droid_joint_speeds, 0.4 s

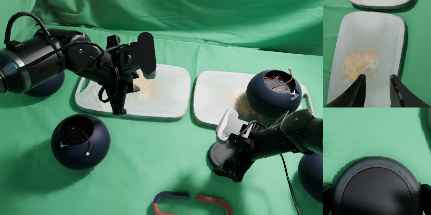R joints 18 114 -61 51 33 -96, 350 -84 16, 15 47 -87, 95 -31 0, 91. L joints -17 92 -72 -9 38 68, 402 151 176, 50 -29 -81, -86 -27 -43, 25. Camera 18 17 615, 59 11 -80, 18 -98 0

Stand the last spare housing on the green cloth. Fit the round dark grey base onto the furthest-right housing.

[0.00, -0.18, -0.08, -0.28, 0.14, 0.36, 0.14, -0.08, 0.07, -0.04, -0.07, -0.06, -0.11, 0.97]
